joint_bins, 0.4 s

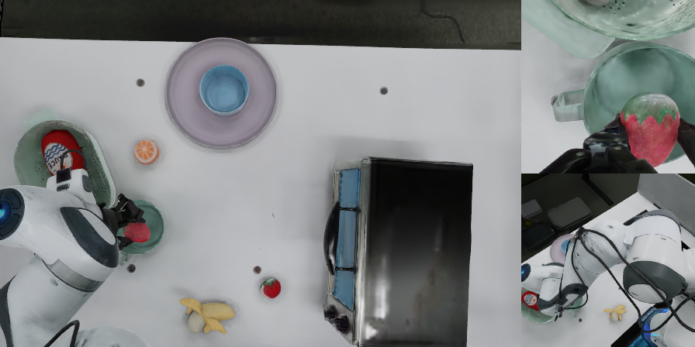R joints 12 24 23 -122 -19 131 -11, 420 275 103, -10 -18 -98, 87 -50 0, 40. Camera 497 33 1061, 5 -3 -100, 1 -100 3

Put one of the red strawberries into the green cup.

131 143 121 124 117 145 135 0
